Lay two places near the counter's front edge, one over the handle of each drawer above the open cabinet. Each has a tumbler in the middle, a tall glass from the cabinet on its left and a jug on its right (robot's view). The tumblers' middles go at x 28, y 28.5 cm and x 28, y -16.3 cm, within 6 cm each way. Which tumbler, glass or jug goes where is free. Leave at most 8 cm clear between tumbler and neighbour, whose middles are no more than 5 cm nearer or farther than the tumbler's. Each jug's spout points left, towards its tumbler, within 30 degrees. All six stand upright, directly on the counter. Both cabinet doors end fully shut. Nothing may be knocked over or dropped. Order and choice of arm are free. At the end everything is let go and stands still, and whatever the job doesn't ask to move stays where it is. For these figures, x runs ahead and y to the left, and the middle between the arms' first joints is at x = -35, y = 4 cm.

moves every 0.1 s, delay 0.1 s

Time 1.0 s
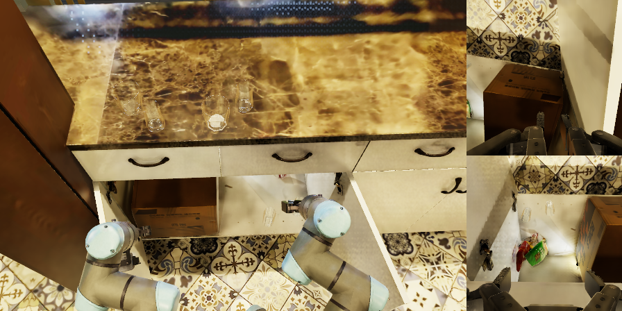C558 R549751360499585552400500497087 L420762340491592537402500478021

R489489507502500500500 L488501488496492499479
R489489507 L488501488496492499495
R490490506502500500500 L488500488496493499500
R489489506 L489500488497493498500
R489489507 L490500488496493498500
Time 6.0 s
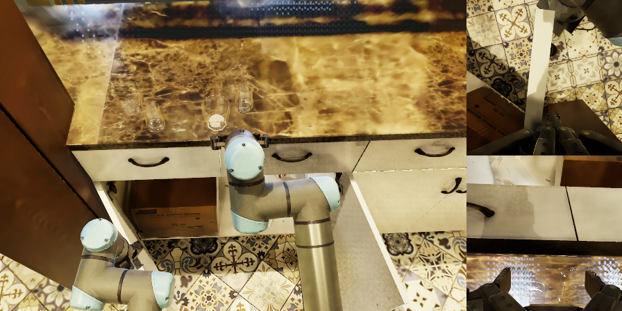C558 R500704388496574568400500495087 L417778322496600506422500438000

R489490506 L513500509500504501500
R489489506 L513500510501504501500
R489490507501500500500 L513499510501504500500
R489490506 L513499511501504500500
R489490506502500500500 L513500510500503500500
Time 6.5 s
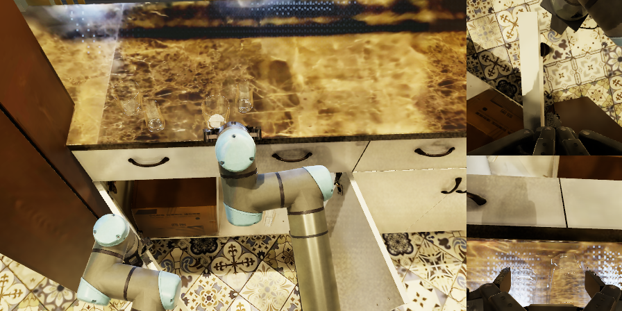C558 R495700391496573569400500494087 L422778325495600507418500442000

R490490506 L512499510501503500500
R491492506 L511499508501503501500
R492493505 L508499507
R493495504 L508500507501502501500
R493495503501500500500 L507500507
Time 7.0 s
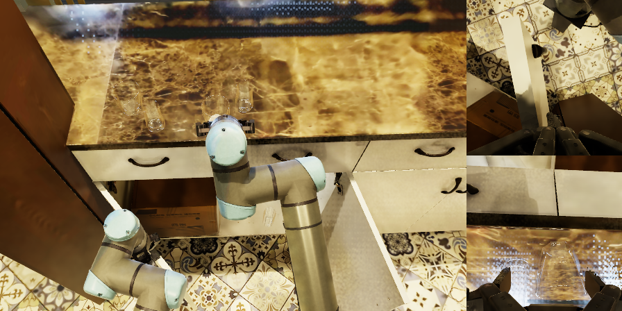C558 R491696394496572570400500494087 L427778329495600508416500446000

R494495503 L507500507501502500500
R494495503 L505500506
R495495504 L505500505500502500500
R495496503 L505499505500502500500
R496496503 L505499505
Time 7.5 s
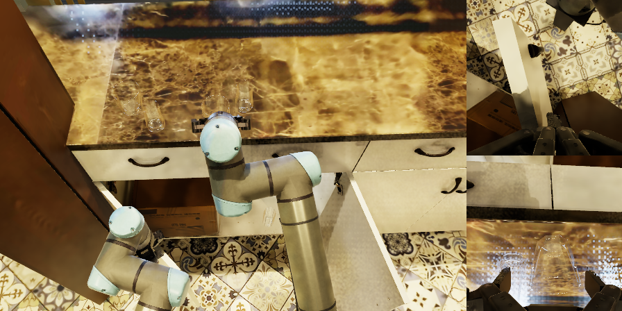C558 R489693395496571570400500494087 L430778331495599508415500448000

R496497502501500500500 L504499505501502500500
R496497502 L504500504
R496498502 L504500504
R497497501 L503500503
R497498502 L503500503500501501500
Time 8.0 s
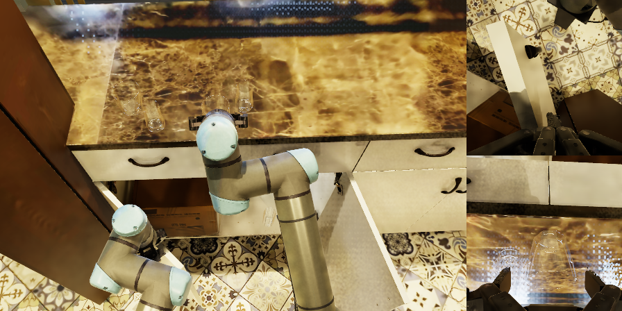C558 R487692396496570571400500494087 L432777333495599509414500450000

R498498501 L502500503
R498499502 L502500503
R498499501 L502500502
R497498502 L503499502501501500500
R497498501 L503499503
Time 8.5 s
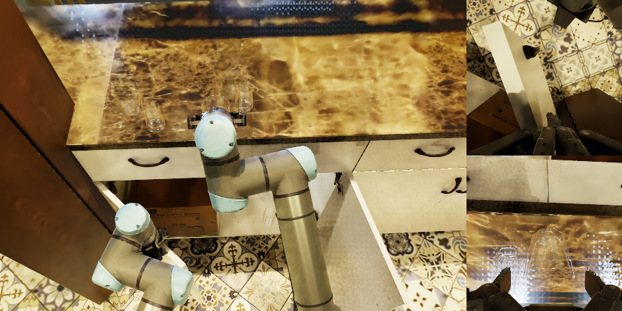C558 R486691396496570571400500494087 L432778334494599509413499451000

R497498501 L502499503
R498499501 L502500502
R498499502501500500500 L502500502
R498499502 L503500503
R497498502 L502500503501501500500
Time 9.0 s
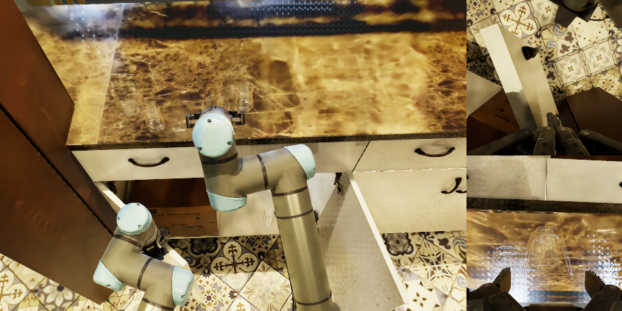C558 R485691397496570571400500494087 L433778335494599510413500451000

R498498500 L502499502
hold
hold
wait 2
R500505504 L504500505500501501500
R500509507 L507500510501503501500
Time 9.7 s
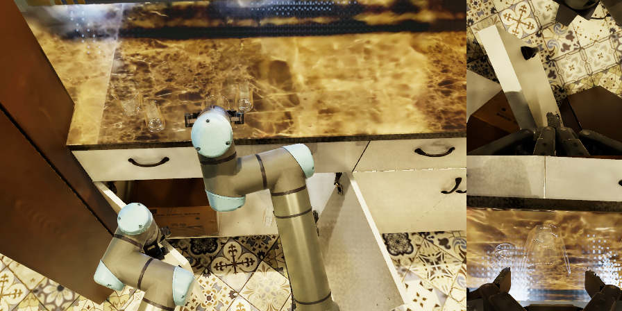C558 R485690397496570572400500494087 L434777335494599511412500452000

R500512510 L511500514502504501500
R500512511 L510500514503504501500
R501513511 L511500513502504501500
R501513511 L510501513502504501500
R501512510 L510500512501504501500
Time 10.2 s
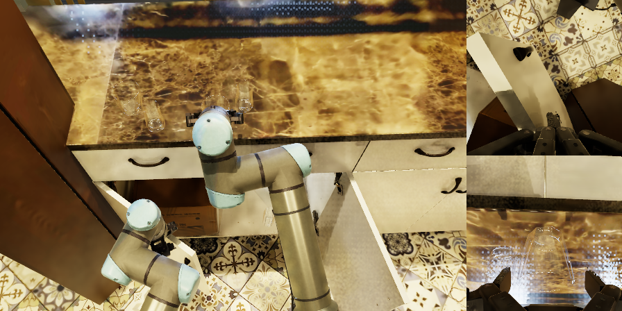C558 R485695401496570572400500494087 L438778341493599514410500457000

R500510510 L510500513502503501500
R500511511 L510500514502503501500
R500512512 L510500515503503501500
R500511512 L509500514503504501500
R499511511 L509500514503504501500
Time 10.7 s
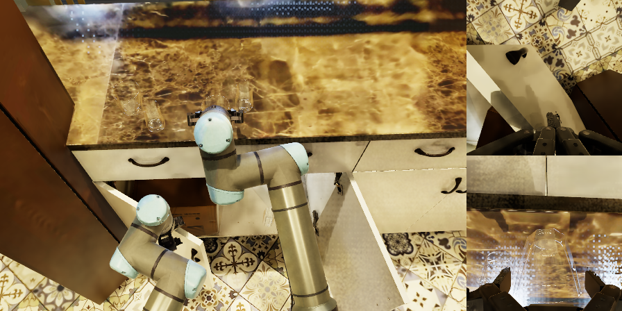C558 R485700405496570572400500494087 L443778347492598518408500462000

R499508509 L508501514503504501500
R500508508 L508502515502504501500
R501504505500500500460 L508503514503504501500
R501503503500500500460 L508503515503504501500
R500500501500500500460 L508502515504503501500
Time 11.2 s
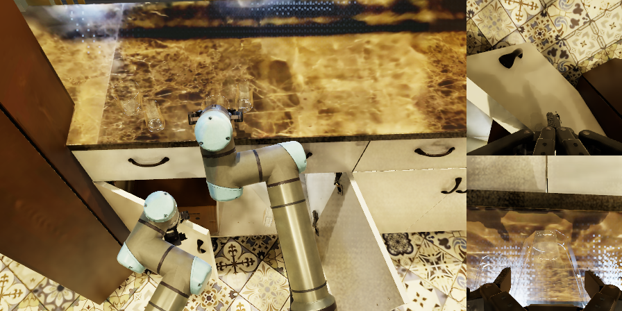C558 R485703409496570572400500494082 L446778353492597523405500468000

R500501501500500500460 L507502516503503501500
R500501501500500500460 L507502515503503501500
R500497501500500500460 L506503515503504501500
R500493500 L506503515503504501500
R500488500 L506503515504504501500
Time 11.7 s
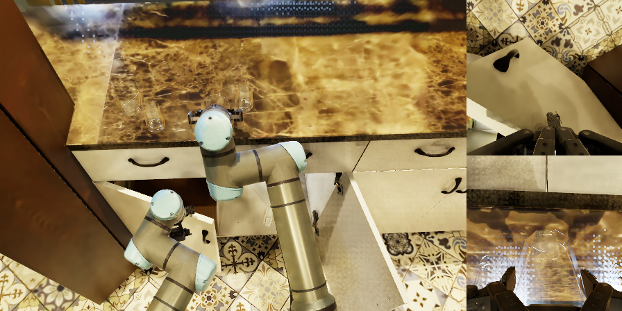C558 R485703409496570572400500494078 L450779360492596528404500473000

R500486500 L506502516504504501500
R500485501 L506502515504504501500
R500491500 L505502516504503501500
R500495500 L504503516504503501500
L504503517504503501500
